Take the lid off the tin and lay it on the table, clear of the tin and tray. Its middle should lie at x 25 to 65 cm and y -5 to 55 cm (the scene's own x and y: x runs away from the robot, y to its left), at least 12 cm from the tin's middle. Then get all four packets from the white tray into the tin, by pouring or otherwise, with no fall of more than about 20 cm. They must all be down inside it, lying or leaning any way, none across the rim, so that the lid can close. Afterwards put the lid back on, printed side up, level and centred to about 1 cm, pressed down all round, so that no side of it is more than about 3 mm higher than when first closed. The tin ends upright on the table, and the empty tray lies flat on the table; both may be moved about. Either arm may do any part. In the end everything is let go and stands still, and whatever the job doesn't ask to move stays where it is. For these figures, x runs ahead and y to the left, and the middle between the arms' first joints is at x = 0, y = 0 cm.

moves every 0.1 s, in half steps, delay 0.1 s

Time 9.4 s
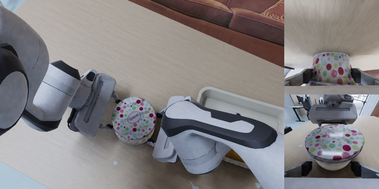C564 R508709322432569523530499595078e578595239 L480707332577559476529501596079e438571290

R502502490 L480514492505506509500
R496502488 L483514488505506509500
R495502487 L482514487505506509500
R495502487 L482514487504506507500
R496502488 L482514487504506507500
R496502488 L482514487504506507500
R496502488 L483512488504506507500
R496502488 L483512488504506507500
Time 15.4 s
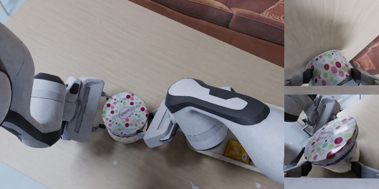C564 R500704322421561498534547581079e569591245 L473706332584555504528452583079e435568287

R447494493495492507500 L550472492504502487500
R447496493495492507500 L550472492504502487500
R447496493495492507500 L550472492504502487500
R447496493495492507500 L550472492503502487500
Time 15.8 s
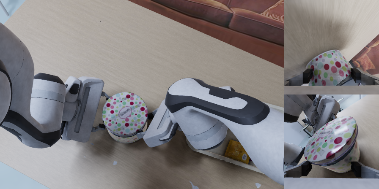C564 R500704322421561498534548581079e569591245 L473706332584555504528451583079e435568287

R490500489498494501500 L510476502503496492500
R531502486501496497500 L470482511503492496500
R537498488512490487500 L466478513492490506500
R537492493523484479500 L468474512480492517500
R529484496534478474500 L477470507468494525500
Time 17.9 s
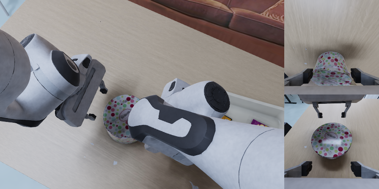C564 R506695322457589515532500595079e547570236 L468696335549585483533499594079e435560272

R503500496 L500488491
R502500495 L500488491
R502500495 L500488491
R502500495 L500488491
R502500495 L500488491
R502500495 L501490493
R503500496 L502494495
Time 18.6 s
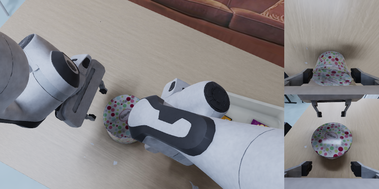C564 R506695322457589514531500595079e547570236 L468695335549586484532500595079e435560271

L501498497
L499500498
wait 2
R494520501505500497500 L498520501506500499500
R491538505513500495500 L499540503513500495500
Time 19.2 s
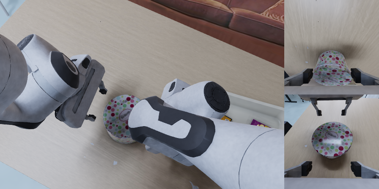C564 R506695322458590514531499595079e547570236 L468694334549586484531500595079e435559270

R486546507513502495500 L504546500513502495500
R480548510511502499500 L513550498509502495500
R477538512507500501500 L521540498
R477526516506502504500 L527530500
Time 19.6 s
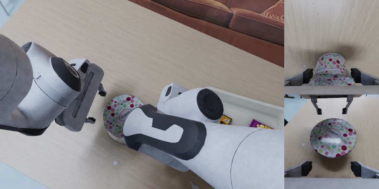C564 R505699321461590517530495595079e546571238 L467698333549586488531495595079e436560272

R479516520506502504500 L526520503
R480512522506504504500 L525516505
R486510521505504502500 L520514508
R489512522505504502500 L515514508
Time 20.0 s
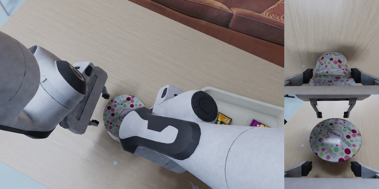C564 R503700321461590517529495595079e546572240 L470699332549586488532495595079e437561272

R493512522505502504500 L512514510
R495510521505502504500 L512514510
R497510520505502504500 L510514511
R496510518505502504500 L510514511
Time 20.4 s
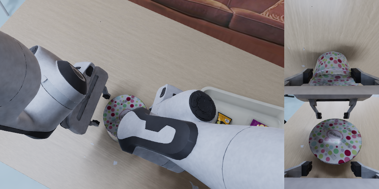C564 R502700321461590517529494595079e545572240 L470699332549586488532495595079e437561272

R496512518505502504500 L512514510
R496512518505502504500 L512514510
R496512518505502504500 L512514510
R496512518505502504500 L512514510
R496512518505504504500 L512514510
R497510515505502504500 L509514509
R496508511 L505512509
R497504508 L502508508
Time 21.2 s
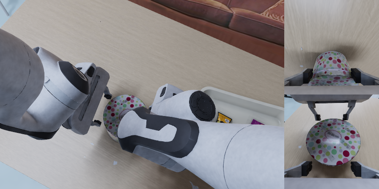C564 R502701322460590519530494595079e546573241 L471700332550586489531494595079e438561273

R499502507 L499504507
R499502507 L498502505
R498502505
hold
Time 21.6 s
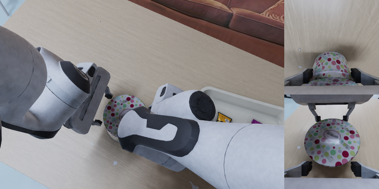C564 R502702323460590519531493595079e547574242 L472701333550586489532494595079e438562275

hold
hold
hold
R492498502 L505498497
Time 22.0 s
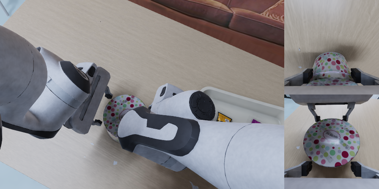C564 R502702323460589520531493595079e547575242 L472701333550586489532493595079e439562275

R486498503 L513498495
R482496505 L519498493499502498500
R478496505 L521496492498502496500
R476496506499498503500 L522496491
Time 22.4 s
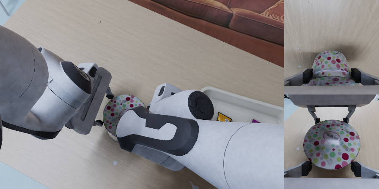C564 R501702324459589520531493595079e547575242 L473701333550586489532493595079e439562275

R468494507 L528494488495504496500
R465492507500498504495 L529490487495504496495
R462488506500498504495 L530488485495504496495
R462474506500498504495 L530474485495504496495
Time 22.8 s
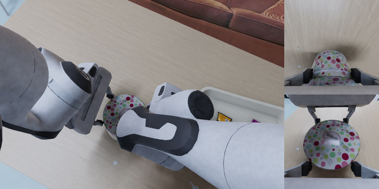C564 R501701324459589520531493595078e547575242 L473701333551586489532493595078e439562275

R464460505500498504509 L530460485495504496509
R466444504496498505500 L531444482492504497500
R466434499491498505500 L532430479487504500500
R468428494487498505500 L533424472482504500500
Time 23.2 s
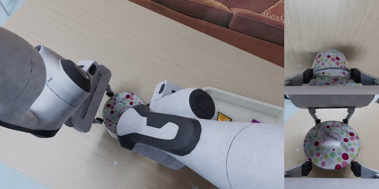C564 R501699325458588521531492595078e547574241 L473699334550586490532492595078e438561273

R468424489483498506500 L533420468479504499500
R466440486487498505500 L529436465481504498500
R463458485488498504500 L527454464486504498500
R461474486490498503500 L524470463487504497500
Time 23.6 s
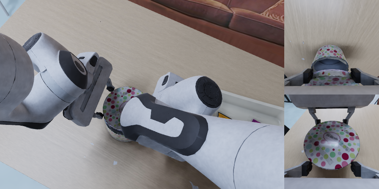C564 R502691326457589518531496595078e546570237 L474691335549586487532496595078e435559268

R461482484491498505500 L524478463487504497500
R459484485491498505500 L524480463488504499500
R460484487493498504500 L525480465488504499500
R460484487493498504500 L525480465488504499500
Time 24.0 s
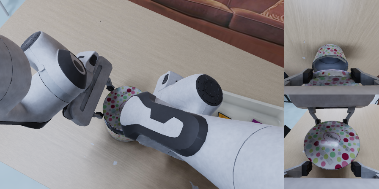C564 R502690326457589517531497595078e546569236 L474690335549586486532497595078e435558268

R460484487493498504500 L525480465488504499500
R477488539493498504500 L542482517488504499500
R494490590493498504500 L561486568490504498500
R510496639493498504500 L578490618490504498500
R515506665492500506500 L587502644488506499500
R516522676493500508500 L588520655487506500500
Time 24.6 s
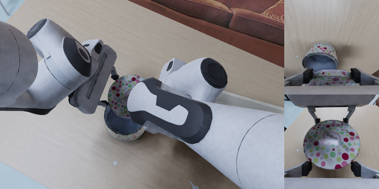C564 R506688337459589517530495595078e546573240 L479688346550586488531496595078e437561273

R513534680491500509500 L588532659487506500500
R503576656491500509500 L578574635487506500500
R493612632492500506500 L570612610487504500500
R477630588492500506500 L554630567487504502500
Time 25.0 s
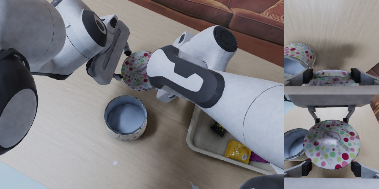C564 R515694360458589517530496595078e549587252 L487693369551585487531496595078e443572289

R467632555494500505500 L542632535489504501500
R461594533496500505500 L538594512492504497500
R459554525 L535556502495504496500
R457522522 L535524498497502495500
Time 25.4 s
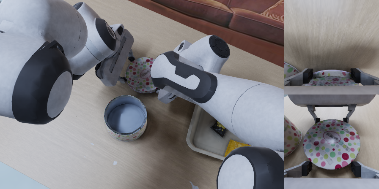C564 R516714365456589514531500595078e551603262 L489713375549586483532501595078e448586302

R458506519 L534506496
R460496518 L536496495
R459494516 L535494493
R459494516 L537494493
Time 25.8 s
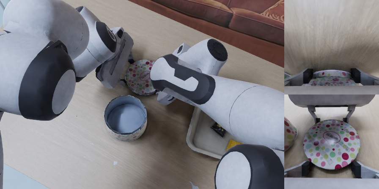C564 R516717366456589514531500595078e551606263 L488716375549585482532501595078e448588304

R459494516 L537492493
R459494516 L537492493
R459494516 L537492493
R459494516 L537492493
R459494516 L537492493
R478494509502498499514 L519494497499502498514
R495496503501498497500 L503494501502500499500
R514498497 L487496505
R531498491500500496500 L469496509504500503500
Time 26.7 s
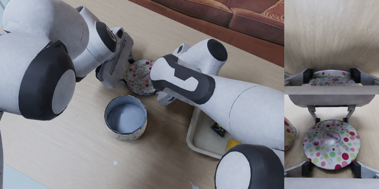C564 R516717366456589514531500595078e551606263 L488716375549585483532501595078e448588304

R535480489 L457456513
R530458489 L451414514
R524402486 L442380514
R519350479 L435356509
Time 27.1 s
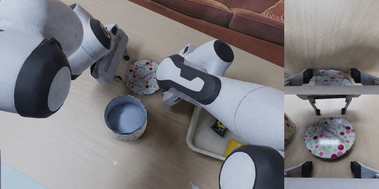C564 R522717366457589515532499595078e553604262 L483713379550585486531498595078e446587303

R528340459498482492495 L446384496495502503500
R542352436498470487495 L462422483493500504500
R552400417499452480495 L480458474492500506500
R557442406501438475500 L492482471492502506500
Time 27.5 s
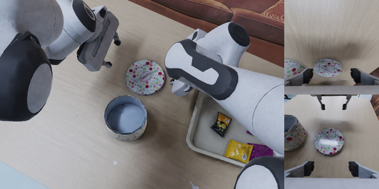C564 R527698365459590515525495597070e554594256 L477699383551585487531496595078e442580299

R559474400502432472500 L495486473492502506500
R561490399502428472500 L496484475492502506500
R562494401502428472500 L496482479494502505500
R565490402502426472500 L496482479494502505500
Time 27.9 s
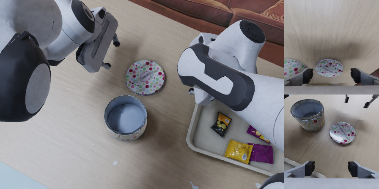C564 R538696355468594506491490599067e557587250 L476699382551585487531496595078e442579298

R565486402503426471500 L496482479494502505500
R566484401503426471500 L496482479494502505500
R566484401502428470500 L496482479494502505500
R566484404502428470500 L498482483494500505500
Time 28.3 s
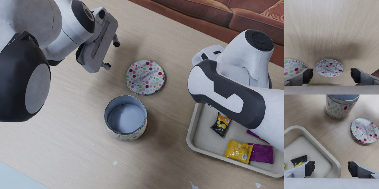C564 R549697344480598500454490588067e559583245 L476699381550585486531497595078e442579298

R558490412505428470500 L498484487
R553496419507428470500 L498488492
R546520427506446477500 L497494495
R541540434504464482500 L495498496
